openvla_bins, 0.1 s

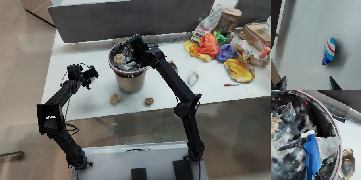R 23 -191 879, -9 -28 95, 89 -45 -5, 8. L -321 -100 1032, -2 -33 94, 45 84 31, 50. Camera 957, -1 -54 -84

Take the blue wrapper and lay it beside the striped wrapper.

128 128 128 128 128 128 0 128 128 128 128 128 128 146
